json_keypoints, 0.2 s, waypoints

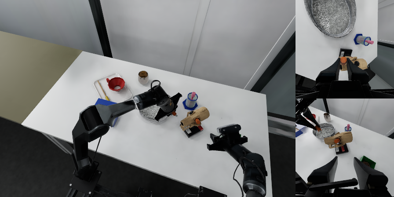R 285 -237 206, 66 38 -65, 51 -86 2, 44. L 354 -13 182, 32 -26 -91, 79 -45 41, 17. Camera -109 -50 928, 55 19 -82, 33 -95 -1
{"right": {"points": [206.6, -282.5, 284.7, 269.0, -209.9, 205.5, 301.8, -264.9, 206.9]}, "left": {"points": [316.0, 18.5, 291.3, 369.0, -21.3, 189.6, 339.3, -4.4, 174.4]}}

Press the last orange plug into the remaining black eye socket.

{"right": {"points": [206.2, -282.7, 283.0, 267.8, -209.1, 204.2, 300.9, -264.2, 204.7]}, "left": {"points": [326.2, -9.4, 298.4, 384.9, -40.7, 197.8, 367.3, -29.8, 186.9]}}
